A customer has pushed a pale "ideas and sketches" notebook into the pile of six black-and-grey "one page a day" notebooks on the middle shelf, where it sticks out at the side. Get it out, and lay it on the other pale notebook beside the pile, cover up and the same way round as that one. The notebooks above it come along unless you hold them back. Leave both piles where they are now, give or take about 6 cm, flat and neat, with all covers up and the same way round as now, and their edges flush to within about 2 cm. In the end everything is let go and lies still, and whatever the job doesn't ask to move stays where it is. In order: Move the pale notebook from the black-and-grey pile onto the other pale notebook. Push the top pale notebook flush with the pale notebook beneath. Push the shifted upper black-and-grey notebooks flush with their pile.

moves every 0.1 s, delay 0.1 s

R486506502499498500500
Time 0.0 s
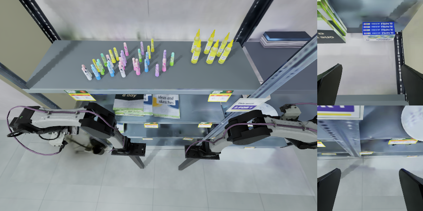C558 R646657323507558581600492498087 L388657329500587549400500501087

R473512505498497501500
R461516507497495501500
R469506506497495497500
R469505506497494495495
R466509505496494495495
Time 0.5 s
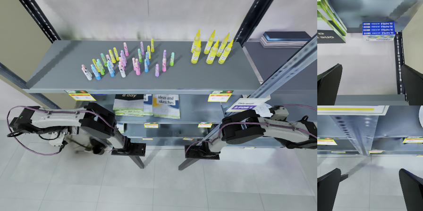C558 R636663324502560580600496500086 L388657329500587549400500501087

R458515506496493497500
R469508504497494496500
R470508504497494496494
R467512504497494498494
R458517506496492499500
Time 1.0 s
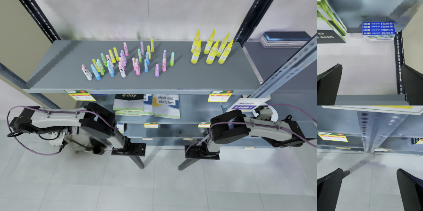C558 R623668326498563578600496506079 L388657329500587549400500501087

R469510504497494498500
R470511504497493499494
R467515504497493501494
R458520506497491502500
R469513504497493500500
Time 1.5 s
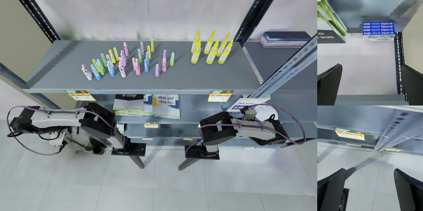C558 R609675328490566575599499515072 L388657329500587549400500501087

R470513505497492502495
R468515506496491505495
R459521507496489508500
R457520508494490511494
R458518509493490513494
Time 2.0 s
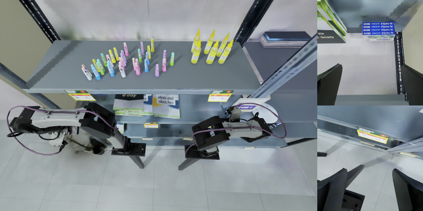C558 R595682330475568569595505529066 L388657329500587549400500501087

R467513508493493511500
R467512507492496512494
R464511508491497512494
R465510508492498512500
R464508508492502512495
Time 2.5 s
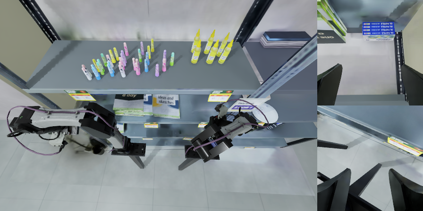C558 R579688334455569557587522543056 L387657329500587549400500501087

R463506509493506512495
R468504509495506510500
R469501513496509511494
R467500517497510513494
R463499523497510515500
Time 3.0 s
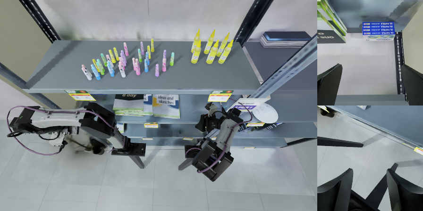C558 R564691335447568550584535542048 L387657329500587549400500501087

R464497530497512516500
R469494538497514515500
R471493542497515513500
R476491543499515511500
R475491544500515511500
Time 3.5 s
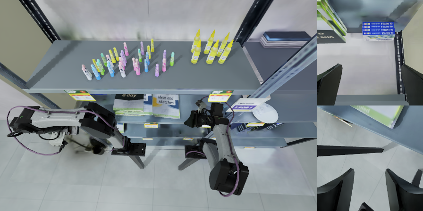C558 R547692342437563547578551537046 L387657329500587549400500501087

R473491545501515511500
R469490545502515511500
R479489539504513508500
R478488539506514508500
R474488539506514509500
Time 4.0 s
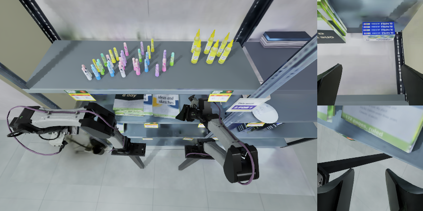C558 R535694351436560547575561524046 L387657329500587549400500501087

R465490539506513510500
R475489534506512509500
R475487535508513510500
R471486536509514511500
R462490536508513512500
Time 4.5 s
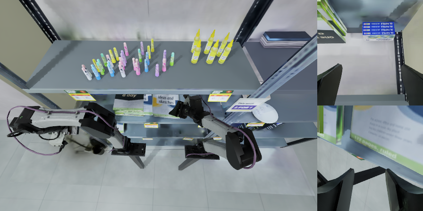C558 R524695359436557552573567516046 L387657329500587549400500501087

R471488530507512511500
R472485532509514512500
R468483534510515514500
R461486533509514514500
R469484531509512513500
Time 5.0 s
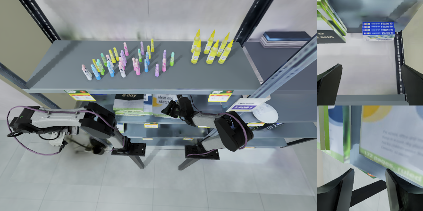C558 R511701363437554556569572508046 L387657329500587549400500501087

R472476533511513514500
R473471533513512515500
R472473529512511514500
R476476526511510513500
R479474525511509512500
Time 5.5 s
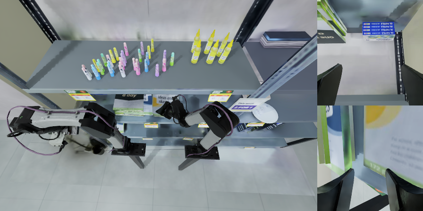C558 R502705367439551561565576502046 L387657329500587549400500501087

R482474524511508512500
R483475522510507511500
R484476520509507510500
R484477519508506510500
R484479518508506509500
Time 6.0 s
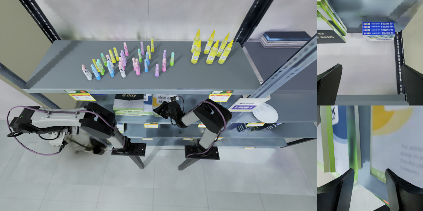C558 R498705369440546565561579500046 L387657329500587549400500501087

R487479517508506509500
R488479514507504508500
R488479512507503507500
R489479511507502506500
R489479511507502506500
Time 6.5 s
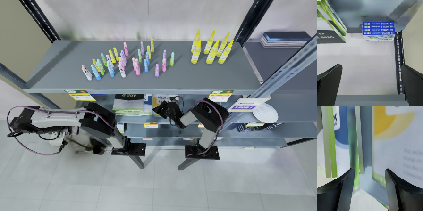C558 R497705371441544568559581499046 L387657329500587549400500501087

R489479511506501507500
R489479511506501507500
R490480509506500506500
R494486505504500504500
R502497501
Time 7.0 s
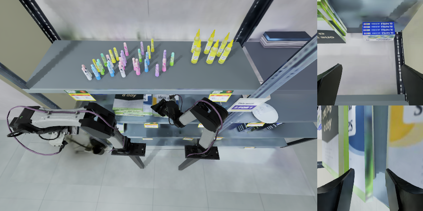C558 R493700374440537571555584503046 L387657329500587549400500501087

R504503499
R504504499
R504504499
R504504499
R503504499
R503503498
R503503498
R502504498
R502503498
R494502499
R486501500
R480502503
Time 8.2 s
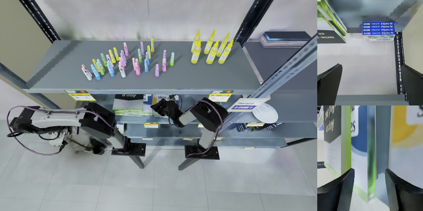C558 R493700374440537571555584503046 L387657329500587549400500501087

R474502506
R476507509
R480510509
R483507508
R484503508
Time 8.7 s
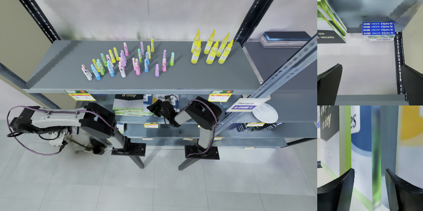C558 R486702374440539570556583503046 L387657329500587549400500501087

R487499507502501502500
R490498507502501502500
R492497506502500502460
R492496506502500503460
R494500506502500501464
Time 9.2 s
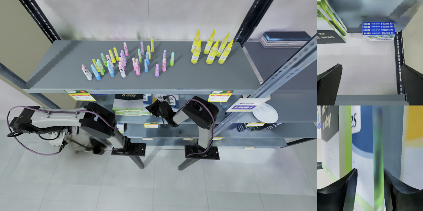C558 R483702374439538570555584502036 L387657329500587549400500501087

R495501506502500500464
R495500506502500499464
R499494505502500503490
R503490503502500508490
R505483502501500513490
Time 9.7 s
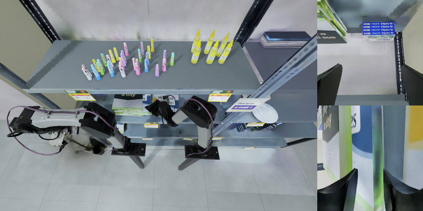C558 R482703375439537570553585501035 L387657329500587549400500501087

R505476500501499518490
R504471500501499521466
R504468499502499522469
R503473499502500518472
R502478499502500513475
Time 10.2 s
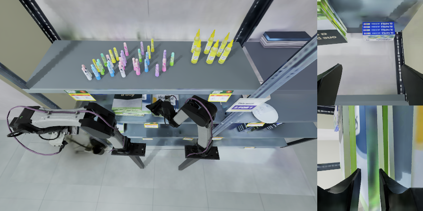C558 R483698375434528570539592500024 L387657329500587549400500501087

R502484499502500509477
R503486499502499507478
R503487499502499507478
R503487499502499507490
R503489499502500505490
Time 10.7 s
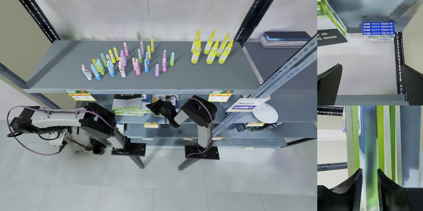C558 R482695375432524570533594500020 L387657329500587549400500501087

R502494498502500502481
R502497498501500501482
R502499498501500500482
R501500499500500499482
hold
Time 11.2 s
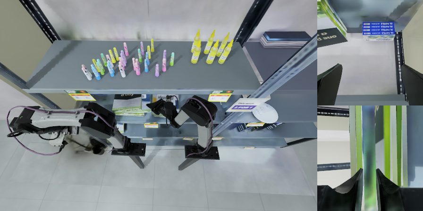C558 R483693375432520570529596501018 L387657329500587549400500501087

R502500500
R504500500
R505497500
R506495500
R504490499500500497490
R501486500500500496490
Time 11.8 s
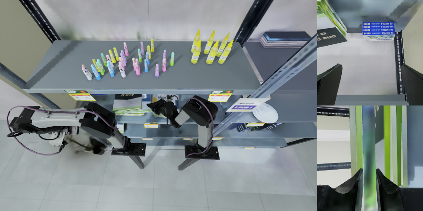C558 R484692375431520570528596501017 L387657329500587549400500501087

R501484500500500495490
R501484501500500495490
R506489500501501496490
R512492500501502497490
R520492499501504496490
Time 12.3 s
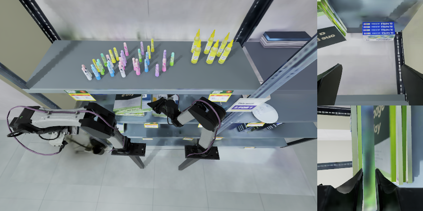C558 R485688374432522570531595501016 L387657329500587549400500501087

R527491499501505494490
R535488501501505491490
R541489504501504489490
R546493505500503490490
R547497505500502492490
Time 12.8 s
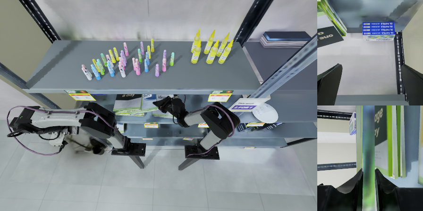C558 R497683374435524572535594501015 L387657329500587549400500501087

R533502502499501494490
R532503501499500498490
R533504500499499501490
R534503500
R530500500500499503490
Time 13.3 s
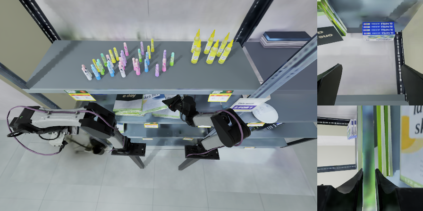C558 R512682376436525573536593500016 L387657329500587549400500501087

R523496500501499503490
R520495500501499503490
R516494500502500503490
R510494500
R508494501
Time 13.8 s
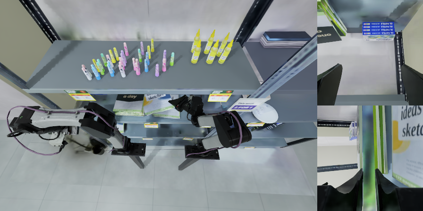C558 R522683376435523572532595499015 L387657329500587549400500501087

R508493502502500502490
R510493502
R510493502502500502490
R510493502502500502490
R508493503
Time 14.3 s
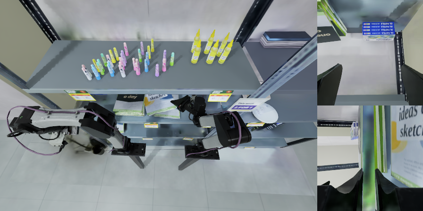C558 R525683376434522572530595499015 L387657329500587549400500501087

R505493503
R503494503
R502494503
R502494503
R501494503
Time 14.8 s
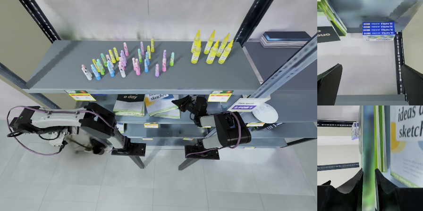C558 R526683376434521572529596499015 L387657329500587549400500501087

R502494503
R502494503
R501494503
R500494502
R500494502
R500494502
R500494502
R500495502
R500495503
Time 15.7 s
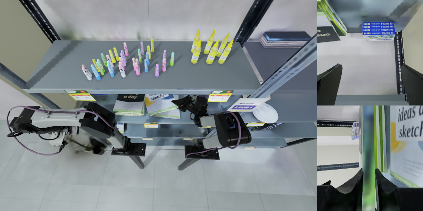C558 R527683376434521572529596499015 L387657329500587549400500501087

R500495502
R500495502
R500495502
R500496502
R500496502
R500496502
R500496502
R500496502
R500496502
R500496502
R500496502
R500496502
R497490502501501497490
R495483502501501494490
R495480501501500491490
R496482501500500491490
R503491498498499493490
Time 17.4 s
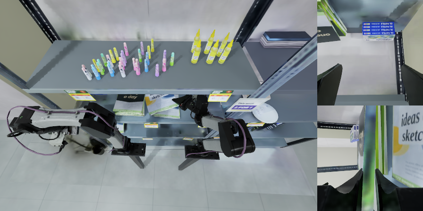C558 R527677377437523574535594501016 L387657329500587549400500501087

R509497495497499495490
R512494492499496499490
R514489490501494501490
R514497486499492502490
R512506481495490502490
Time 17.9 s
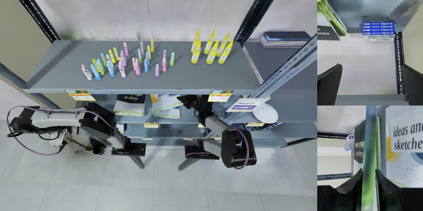C558 R536674378445524580541591501016 L387657329500587549400500501087

R502513481494491504490
R494519482493493505490
R488525484494497507490
R488529486494501508490
R488527490494504509490
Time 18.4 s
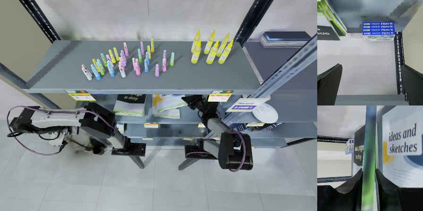C558 R542675377448522582540592500016 L387657329500587549400500501087

R490523496495506509490
R492520498496507509490
R492518498496506508490
R492517498497506508490
R491516498497505507490
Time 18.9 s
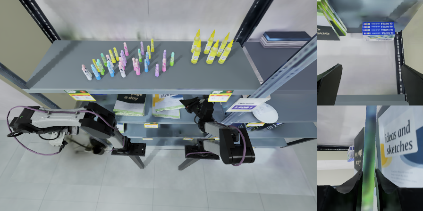C558 R541681377455520587534594496016 L387657329500587549400500501087

R493514496497503506490
R493511495497502505490
R493510495498502505490
R492511494497500505490
R493514493495499504490
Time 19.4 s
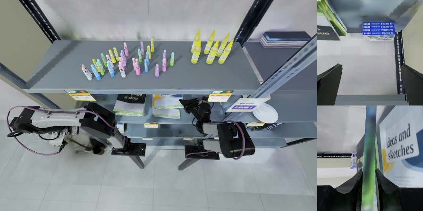C558 R540682378460517590530595495016 L387657329500587549400500501087

R493513492495498503490
R493512492495497503490
R492512491495497503490
R492512491495496503490
R493511492496497502490
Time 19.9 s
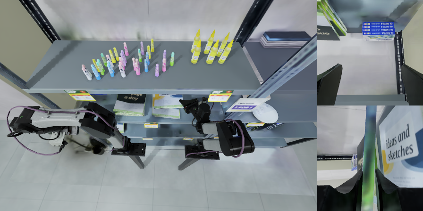C558 R540683378461517590529596494016 L387657329500587549400500501087

R495509495497497501490
R496504496
R497499498
R497498498
R498499499
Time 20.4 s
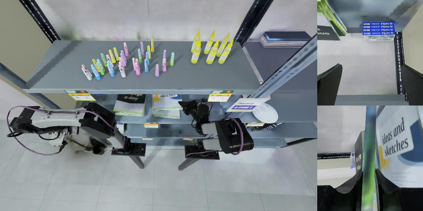C558 R539686377460520589528596491016 L387657329500587549400500501087

R498499499
hold
hold
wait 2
R500504500500502500490
R500508500500504500490
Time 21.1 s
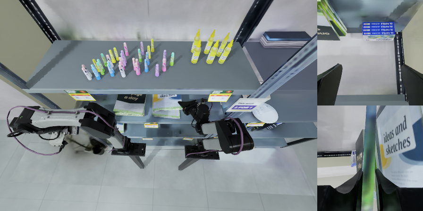C558 R538685376458519589527596492016 L387657329500587549400500501087

R500513501499504500490
R503515504500505500490
R505513505500506500490
R506514504500505499490
R507512503499505499490
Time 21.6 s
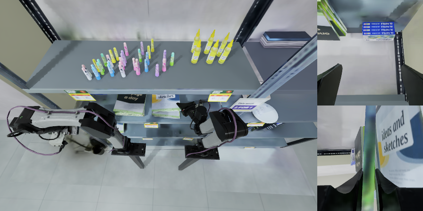C558 R536689376457518588526596493016 L387657329500587549400500501087

R508511503499505498490
R508509502498505498490
R508508502498505498490
R508508502498505498518
R508508502498505498518
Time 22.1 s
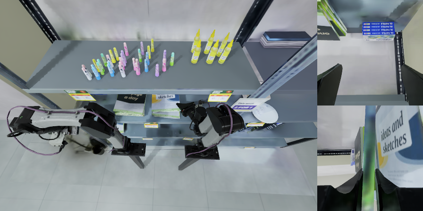C558 R536690376457517589526596494016 L387657329500587549400500501087

R508509502497505498516
R507515500494504497500
R505517499493503497500
R500500500500500500500
R500500500500500500500
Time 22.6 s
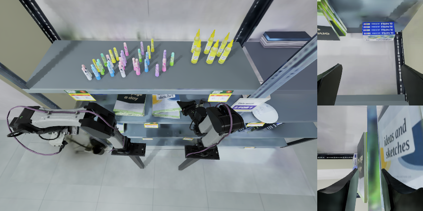C558 R538688378460514591525597496033 L387657329500587549400500501087

hold
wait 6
R499501500499494499500
R499502500499488499500
R498504500498482498500
R495505501497477497500
